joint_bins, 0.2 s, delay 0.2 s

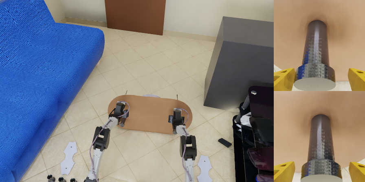R joints 9 137 107 -6 9 5, 644 -232 261, 81 -2 -58, -2 -100 1, 66. L joints -10 140 114 -10 -7 -5, 655 214 273, 81 -2 -58, -3 -100 0, 66. Camera -531 -46 1697, 71 8 -70, 12 -99 0

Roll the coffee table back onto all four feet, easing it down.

128 127 126 130 128 129 65 128 128 127 129 128 128 66
